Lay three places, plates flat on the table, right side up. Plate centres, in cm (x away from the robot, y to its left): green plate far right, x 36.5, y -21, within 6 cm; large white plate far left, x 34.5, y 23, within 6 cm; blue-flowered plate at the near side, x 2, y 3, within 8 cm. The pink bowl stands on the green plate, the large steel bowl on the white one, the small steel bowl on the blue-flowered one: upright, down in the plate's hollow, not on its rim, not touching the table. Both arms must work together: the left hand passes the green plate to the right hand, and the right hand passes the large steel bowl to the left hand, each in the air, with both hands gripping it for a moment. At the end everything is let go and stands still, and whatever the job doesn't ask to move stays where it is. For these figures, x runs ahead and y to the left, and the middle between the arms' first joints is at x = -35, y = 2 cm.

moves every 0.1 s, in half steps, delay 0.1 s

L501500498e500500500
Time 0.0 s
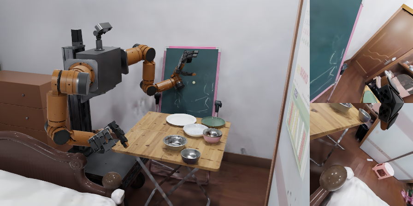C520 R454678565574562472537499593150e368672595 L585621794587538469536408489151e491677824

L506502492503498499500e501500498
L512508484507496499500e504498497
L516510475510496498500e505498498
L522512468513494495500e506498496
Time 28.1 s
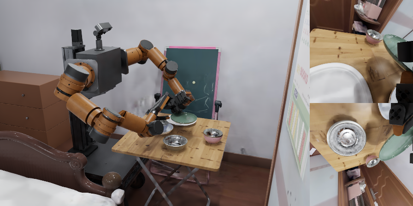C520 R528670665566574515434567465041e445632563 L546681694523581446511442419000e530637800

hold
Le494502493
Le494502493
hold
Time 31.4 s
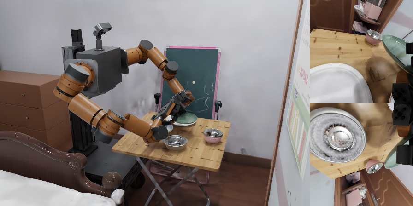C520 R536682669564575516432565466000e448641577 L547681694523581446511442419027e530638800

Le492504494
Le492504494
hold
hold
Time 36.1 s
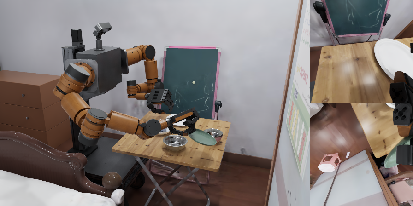C520 R552676602540590483409541499000e431627546 L525693734542589518590457506041e488672824

R500524500 L500532500
R498534499 L500546500
R498544499 L504548502
R498550499502502501500 L508550502
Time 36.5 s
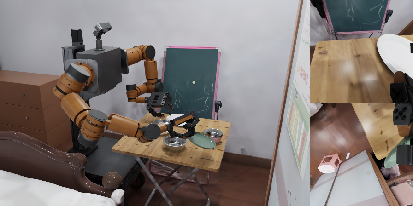C520 R552683602540590482409541500000e432631548 L525702734542589518590457506041e487673824

R496550500 L514540502
R496550500499502502500 L517530501
R498548499 L517522501501500498483
R500546500 L514514502501500498483e515496496
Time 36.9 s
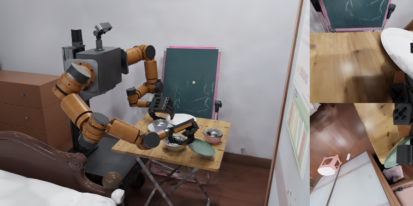C520 R552694602540590482409540502000e433636552 L528709734542589519590456506023e488672824

R499542502 L508510502500500500484e513496495
R497536501 L505506498500500500485
R498534499 L503506499500500500496
R500534500
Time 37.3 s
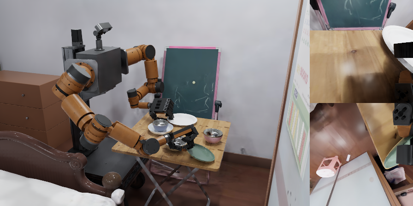C520 R551702601540590482409541502000e434640557 L530711735542589519590456506000e489672823

R499532502
R499530502
R499524502 L500492500
R499518502 L500486500
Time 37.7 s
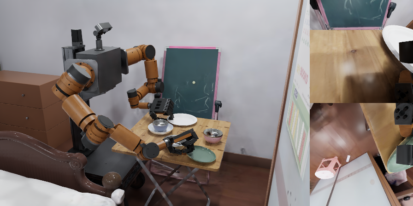C520 R551708602540590482409541502000e435644562 L530710735542589519590456506000e489672823

R500510500500500500525 L500474500
R500506500500500500525 L500462500
R499502502500500500510 L500452500
R497498501 L500446500
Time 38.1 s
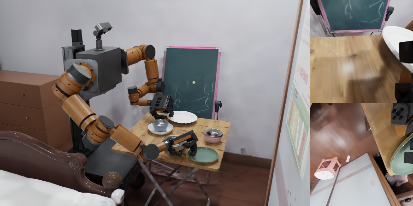C520 R551710602540590482409541502026e435644563 L530702735542589519590456506000e491672824

R494492499 L500452500
R489488499 L500458500
R485476499 L500472500
R483466499 L501486498e520494492
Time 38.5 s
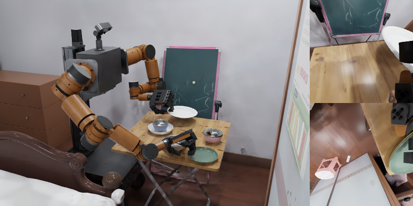C520 R549706602539590482409540502025e433643558 L530693735542589519590456506000e494671824

R477452507501500498516 L501494498e520492490
R473442516501500498516 L499496497
R459440536504500497500
R446440554504500495500
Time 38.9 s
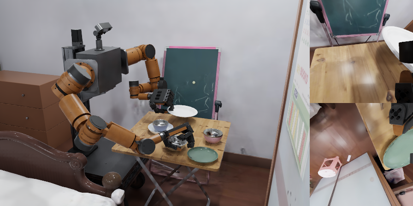C520 R542694607541589482409542502041e425640550 L530692735542589518590456506000e496671823

R431454571504498495500
R422464585505498494500
R420478584507500494500 Le514494493
R419490581507498494500 Le517494493
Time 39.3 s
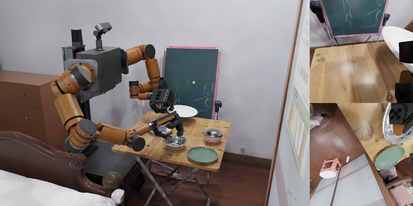C520 R527686623546587484412547503041e415645548 L530692735542589519590456506000e496670823

R434500568506498496500
R448506553504500497500e465538523
R468508531
R483508516
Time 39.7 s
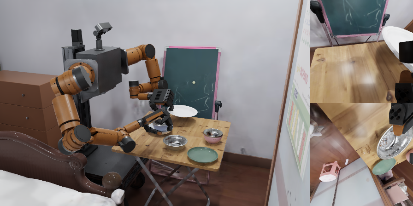C520 R515686635549586487413550503041e408652551 L530692734542589518590456506000e497670822

R495504506
Le512494494
Le512496494
hold
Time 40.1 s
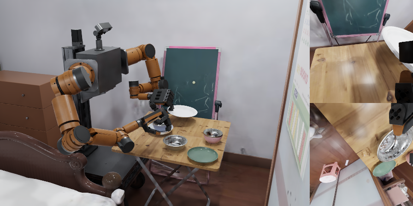C520 R515687636549586487413550503041e407653552 L530692735542589518590456506000e499669821

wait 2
R498508499 L511502496
R497516501 L520502492
R497532501503500499500 L542504482
R497546501 L559506473
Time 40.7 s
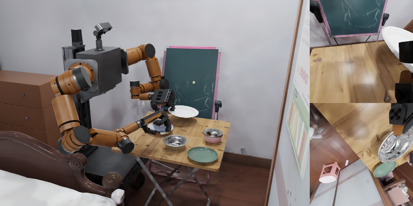C520 R514691636549586488414550504041e407654554 L535693732542589518590456506000e502668820

R502552501 L574506466
R508550502 L584508463
R513538500 L586506463
R516528499 L587506462
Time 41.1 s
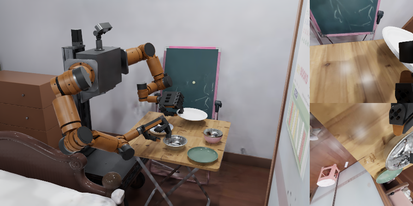C520 R516701636549586488413550504041e409656557 L552695724542589518590456506000e509664816

R515520501498500499482 L587506462501502498500
R513516500498500499482 L586506463
R509512500500498500484 L579504464
R506508501500500500484 L574504466
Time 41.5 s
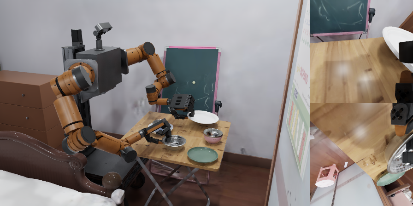C520 R518705636549586488413550503005e412657560 L570697715543589518590456505000e514659811

R503504499 L556502476
R500502500500500500505 L538500485
R500500500 L520500490
R500496500 L509498495
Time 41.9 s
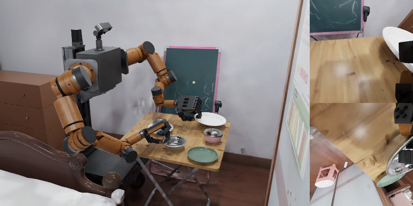C520 R519705636549586488414550504003e412657560 L579698711543589518590456505000e515656806

R500488500 L503498499
R500480500
R500466500
R501454498
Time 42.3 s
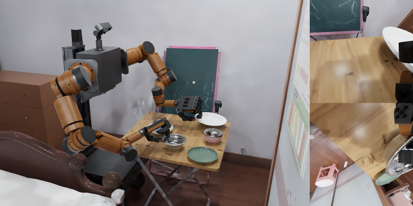C520 R519700636549586487414550503003e412656558 L580698711543589518590456505000e515656806

R501448498
R501448498
R501460498
R500470500
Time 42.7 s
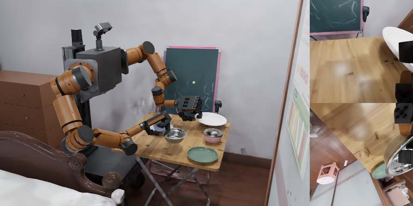C520 R519690636549586488414550503003e411654555 L580698711543589518590456505000e515656806

R500484500
R500494500
R500498500
hold
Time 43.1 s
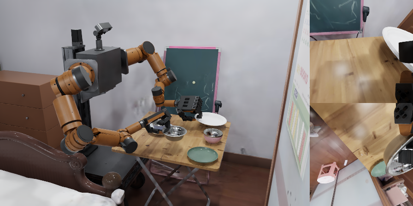C520 R519688636550586488414550503003e410653554 L580698711543589518590456505000e515656805

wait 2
L500506500
L500512500
L500520500499498502500
L498526499
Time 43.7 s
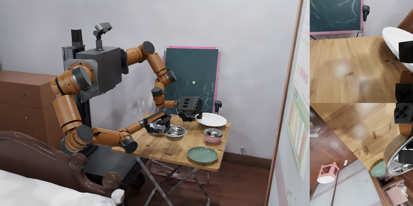C520 R519688636550586488414550503003e410653554 L580700711542589518590456506000e514656804

L498528499
L500532500
L500528500
L498524499
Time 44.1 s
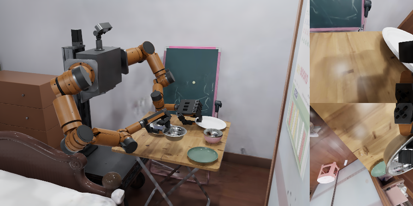C520 R519688636550586488414550503003e410653554 L580707711542589518590457506000e510656801

L498516499
L500510500
L500508500500498500525
L500504500500498500525
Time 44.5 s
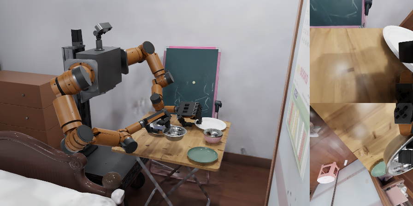C520 R519688636550586488414550503003e410653554 L580710711542589519590456506016e508656799

L498500499500500500511
L498498499
L494492499
L489486499
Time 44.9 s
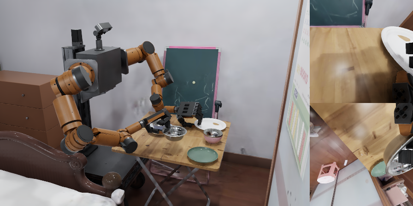C520 R519688636550586488414550503003e410653554 L579709711542589519590456507027e508656799

L485476499
L483466499
L482458491498510499515
L482450487496520498515
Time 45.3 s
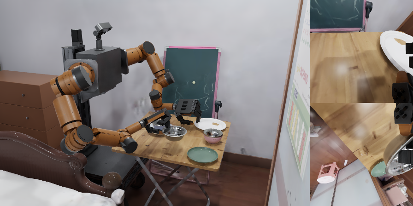C520 R519688636550586488414550503003e410653554 L575701710543589517590456504038e514656806

L482450482495538497500
L479450474495554497500
R498498513500496500500 L475450484494564495500
R499494526500494500500 L468448487492572494500
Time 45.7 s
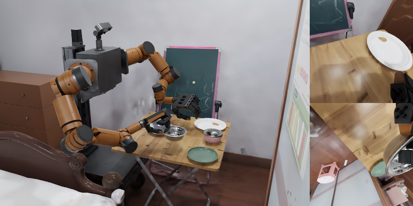C520 R519688637550586488413550503003e412653554 L569690704546589493584454471041e529651823

R501486554500488500500 L461448508493574492500
R502482579500480500500 L461448521492568489500
R503488546500488500500 L478472518497538492500
R503484559501486498500 L469468527497540492500
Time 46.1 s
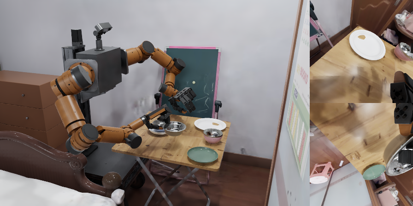C520 R519685648550586493413550494003e418652557 L561681706540586467561449439041e542638838

R500488551501488498500 L466472524497536496500
R501482563498486499500 L466468535497544492500
R500478602500476500500 L436444560492568494500
R503470614501474498500 L437444576492570489500
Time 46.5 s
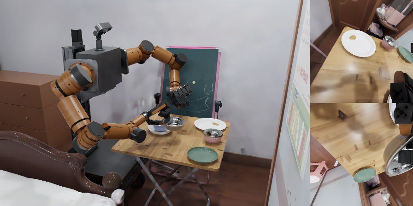C520 R519681666551586501415550482003e427650562 L548670715523583449530444423041e547627840

R504472613499474497500 L443450577493562492500
R504472613499474497500 L451456576493554492500
R502472612499474497500 L462466562494542495500
R501472609501474498500 L473478543495528496500
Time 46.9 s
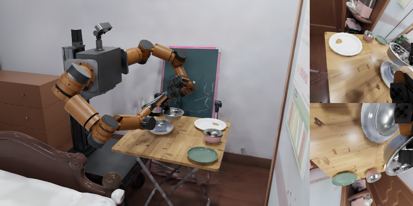C520 R519676691550586511421550465003e443645574 L537661732502579439493439421041e550620837

R503476592501478498500 L484486525498516499500
R502480576499482497500 L495494511498508499500
R500486551499490497500 L497498505
R501492529499494497500 Le504488495
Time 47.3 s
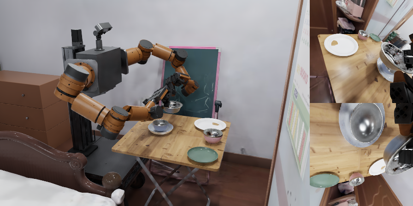C520 R520672707549586518426551456003e452639585 L535659735498578438486438423041e550619835

R499496515 Le504486495
R502498505e496510505
Re493512501
hold
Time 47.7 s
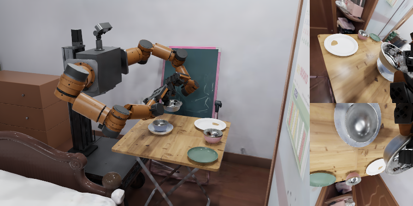C520 R520671709549585519428551454003e453639588 L535659736498578438486438423041e550617834

hold
hold
hold
hold
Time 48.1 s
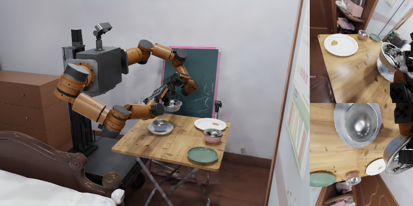C520 R520671709549585519428551454003e453639588 L535659736498578438486438423041e550618834

hold
hold
L498506495500498500500
L496514489
L494524484499496502500
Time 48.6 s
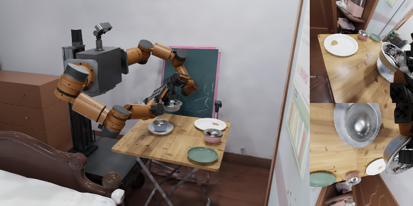C520 R520671709549585519428551454003e453639588 L534660734498578438486438423041e550619833

L493532477497496501500
L493532477497498501500
L493530477499496502500
L495526482
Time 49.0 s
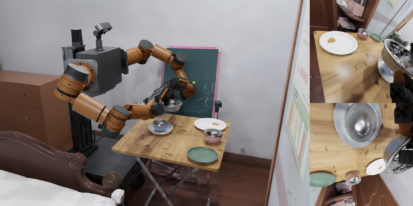C520 R520671709549585519428551454003e453639588 L533667729500577436489437423041e547625828

L496522485
L498518486500500500482
L497516488500500500482
L498510490500500500485e491506476
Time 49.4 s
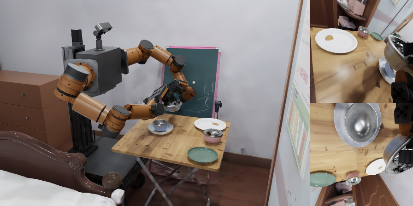C520 R520671709549585519428551454003e453639588 L533671726500577436490437423023e545629824

L498506495500502500485e496502480
L500500500
R496498498 L500500500500500500505
R496498498
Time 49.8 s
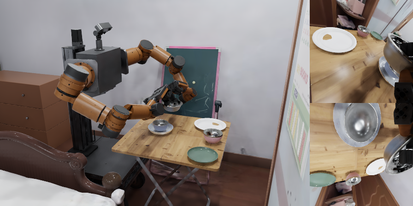C520 R520671710549585519428551454002e453639588 L532672726499577436489437423004e544629822

hold
hold
hold
R500500500500500500534
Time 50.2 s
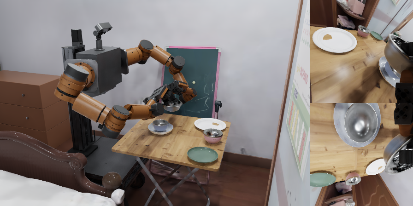C520 R520671709549585519428551454002e453639588 L532672726499577436489437423003e544629822

R500500500500500500534
R501500498500500500509
hold
hold
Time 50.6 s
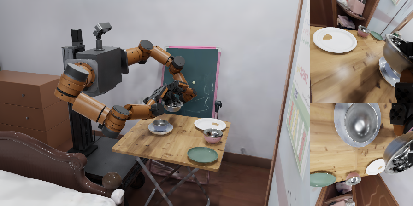C520 R520671709549585519427551454037e453639588 L532672726499577436489437423003e544629822

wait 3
R498500499
R496498498
R491492496
R485488490
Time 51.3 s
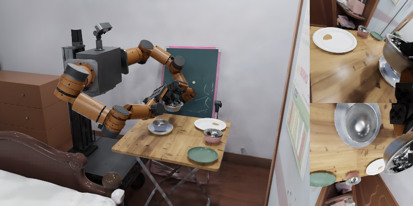C520 R519670709549585519428551454037e452639586 L532672726499577436489437423003e544629822

R482478487
R480466486
R478456485 L514504498500492500500
R476448484e487502467 L526508497502486501500
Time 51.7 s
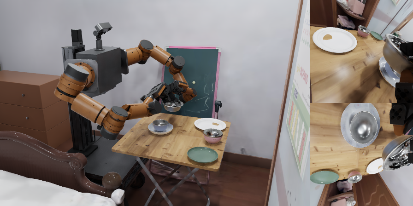C520 R514664706548586519427551454037e451638580 L534672725501577436491437423003e545629824

R489458468500506504500e481508465 L551516495504470502500
R504468455500512509500 L575524491504456502500
R528496440501518516540 L592530493504448502500
R551518425501526521540 L604534490505440503500
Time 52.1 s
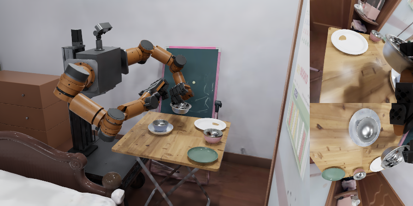C520 R516658696543589515420545461066e447640573 L550677723521578442517438423003e546629833

R567534419500530524534 L604534492505440504500
R576542419501532525523 L604532492505440504500
R579544418501532525506 L603534489505440504500
R578548420502532528500 L599532487505442504500
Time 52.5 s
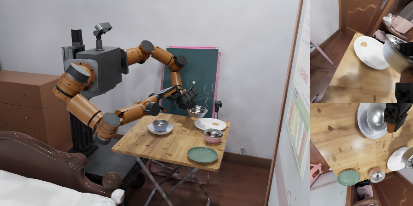C520 R532667678528596506406528482101e443645572 L575685721545581461552441438003e544633839

R580548421501532525500 L583528488502450505500
R576548423501530525500 L568522488500458504500
R575550425501530525500 L545516490501472503500
R575550427501530525500 L523508493501486503500
